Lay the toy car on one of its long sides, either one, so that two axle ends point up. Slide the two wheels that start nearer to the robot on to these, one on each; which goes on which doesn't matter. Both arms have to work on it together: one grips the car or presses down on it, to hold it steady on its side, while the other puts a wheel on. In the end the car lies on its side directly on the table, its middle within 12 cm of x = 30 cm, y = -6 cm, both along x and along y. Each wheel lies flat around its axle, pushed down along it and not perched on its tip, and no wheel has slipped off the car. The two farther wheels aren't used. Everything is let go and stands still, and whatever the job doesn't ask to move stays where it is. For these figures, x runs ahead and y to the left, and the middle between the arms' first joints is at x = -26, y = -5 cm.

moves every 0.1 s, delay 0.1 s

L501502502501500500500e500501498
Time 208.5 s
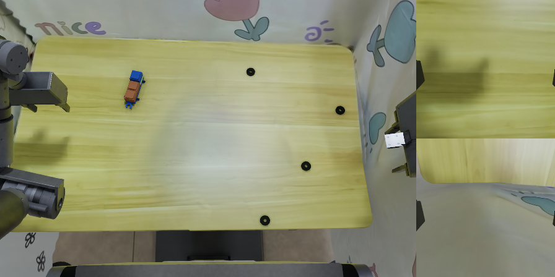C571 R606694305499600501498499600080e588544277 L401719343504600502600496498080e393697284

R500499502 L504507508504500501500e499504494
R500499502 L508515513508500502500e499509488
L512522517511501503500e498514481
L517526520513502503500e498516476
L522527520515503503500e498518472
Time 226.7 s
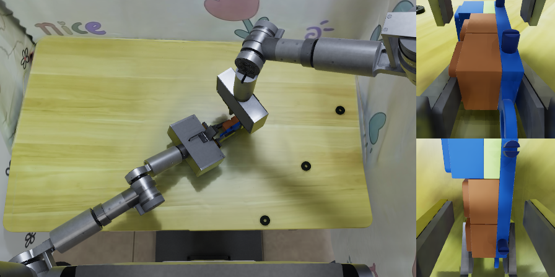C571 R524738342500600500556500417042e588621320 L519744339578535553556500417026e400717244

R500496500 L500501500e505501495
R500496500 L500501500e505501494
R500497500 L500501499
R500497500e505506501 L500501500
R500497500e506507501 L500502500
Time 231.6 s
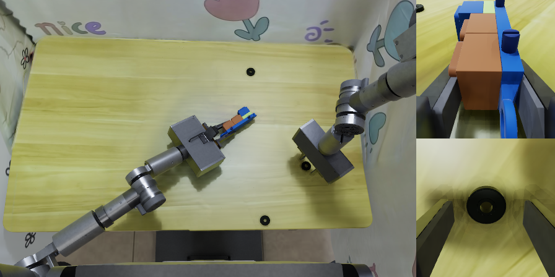C571 R573746311499600499556500417042e593592316 L520745339578534553556500417026e403717242

R500503500
R500503500e509505502
R500503500e511505502
R498502500
R499502500
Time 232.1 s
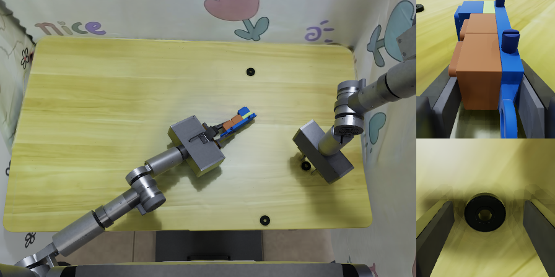C571 R574748311500600499557499418042e595594317 L520745339578534553556500417026e403717242

R500503500
R500503500
R500503500e510506502
R500503501e512506502
R498502501
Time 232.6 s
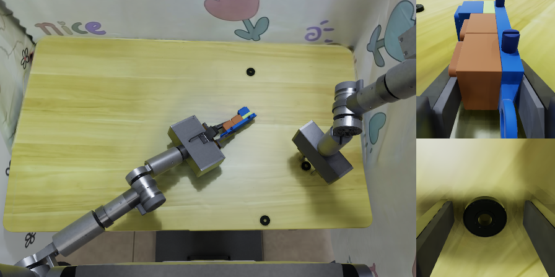C571 R574749311500600499557499418042e596596317 L520745339578534553556500417026e403717242

hold
hold
hold
hold
R500500500500500500469
R500500500500500500469
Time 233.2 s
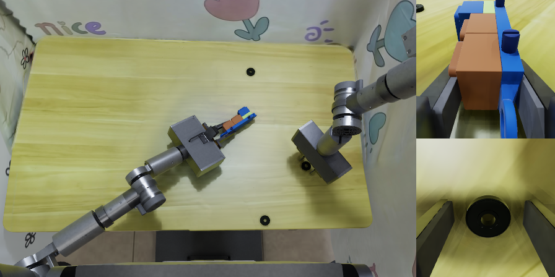C571 R573749311500600499556499417025e598596317 L520745339578534553556500417026e403717242

R501500500500500500487
R501500499500500500487
R500500500500500500487
R500494500
R500488500
R500485501
R500485500
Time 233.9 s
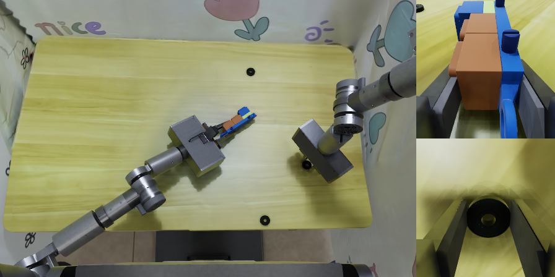C571 R573747312500600499556499417025e599594317 L520745339578534553556500417026e403717242

R500485501
R500485501e514490496
R500485501e515490496
R499488500
R500488501
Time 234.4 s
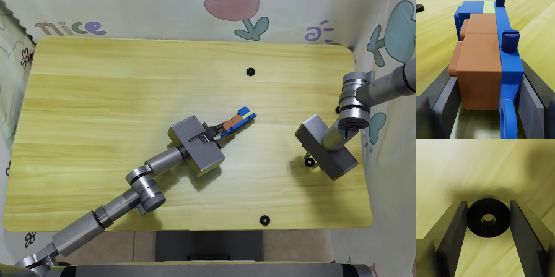C571 R573739312500600499556499417025e604588315 L520745339578534553556500417026e403717242

R500486500
R500485501
R500485500
R500485501
R500485501
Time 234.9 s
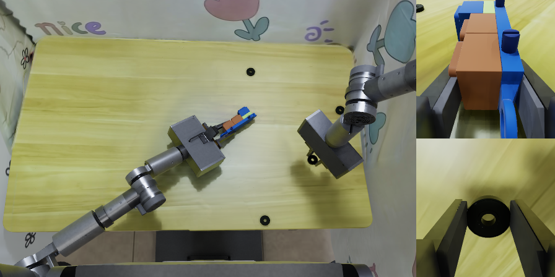C571 R574732312500600499556499417025e607583312 L520745339578534553556500417026e403717242

R499485501
R499488501
R500494500
hold
hold
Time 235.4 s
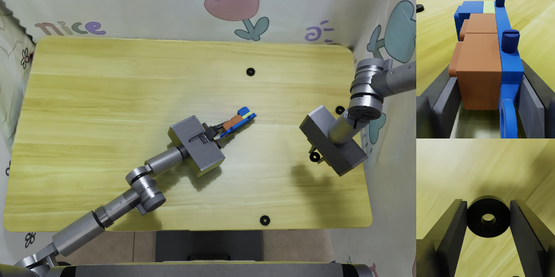C571 R573727312500600499556499417025e609580310 L520745339578534553556500417026e403717242

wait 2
R495502503500499500490e499504502
R481506512501496500490e495513507
R462510522502494501490e489526512
R444513529503494501490e484537516
R432513532503495501490e480547518
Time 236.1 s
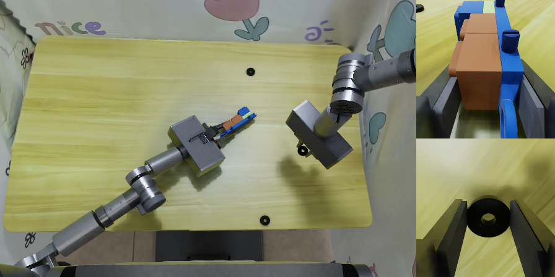C571 R563729318500600502561501421025e607587313 L520745339578534553556500417026e403717242

R425511531502497502490e478554516
R427509528e477557513
R434508522499503502490e477556509
R446507516497506501490e478552505
R460506510496507501490e481545501
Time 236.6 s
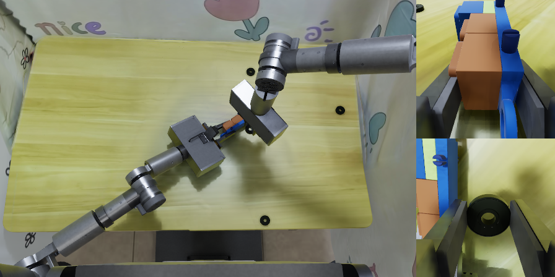C571 R530733334500600504562504422025e596612320 L520745339578534553556500417026e403717242

R472506505496507500490e485534499
R484504501497505500490e490521499
R492502499e496509499
hold
hold
